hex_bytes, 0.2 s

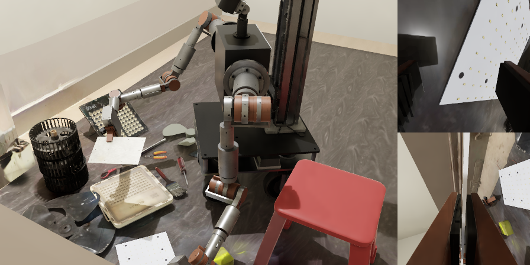R -397 1007 1412, 6 29 -96, 15 94 30, 3. L -99 1337 939, -52 74 43, -56 -67 48, 54. Base. Camera 1386, 0 56 83, 100 0 0

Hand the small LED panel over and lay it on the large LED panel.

800800800800800800FFF8007B77B48098047FC3EB800800800
